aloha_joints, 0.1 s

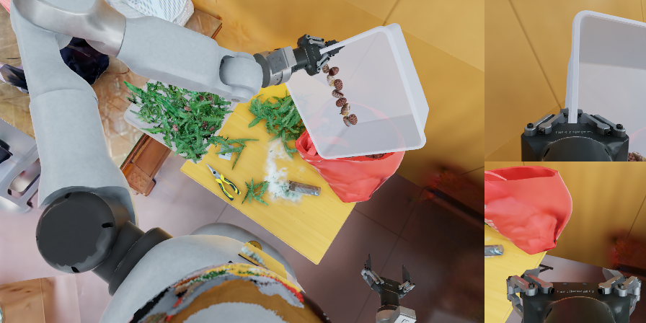R joints -109 58 33 92 21 4 -14, 301 -348 125, 78 20 -59, 26 -97 1, 102. L joints 152 38 -80 -107 -72 -8 -30, 628 89 475, 83 -47 -29, -55 -75 -36, 8. Camera 84 32 1234, 21 13 -97, 53 -85 0
[2.645, 0.668, -1.393, -1.866, -1.254, -0.141, -0.518, 0.07, -1.895, 1.021, 0.574, 1.598, 0.358, 0.071, -0.241, 1.00]

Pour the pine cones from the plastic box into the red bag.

[2.697, 0.838, -1.428, -1.721, -1.225, -0.167, -0.544, 0.00, -1.895, 1.021, 0.574, 1.598, 0.358, 0.071, -0.241, 1.00]
